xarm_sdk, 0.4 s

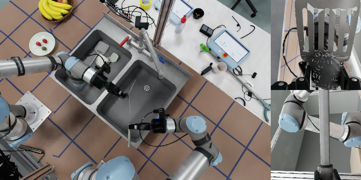R 427 -249 293, -63 75 19, -14 13 -98, 20. L 521 -121 295, 14 -98 -15, 15 -13 98, 39. Camera 492 -229 976, 13 12 -98, 64 -77 -1
right.set_servo_cartesian([427.2, -249.2, 292.9, -79.1, 1.3, 40.0])
right.set_gripper_position(190)
left.set_servo_cartesian([520.9, -120.5, 295.5, 98.5, 7.2, 9.2])
left.set_gripper_position(369)

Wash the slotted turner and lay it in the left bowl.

right.set_servo_cartesian([427.4, -248.9, 292.7, -79.1, 1.4, 40.0])
right.set_gripper_position(0)
left.set_servo_cartesian([498.1, -88.8, 324.7, 104.5, 9.8, 10.9])
left.set_gripper_position(0)
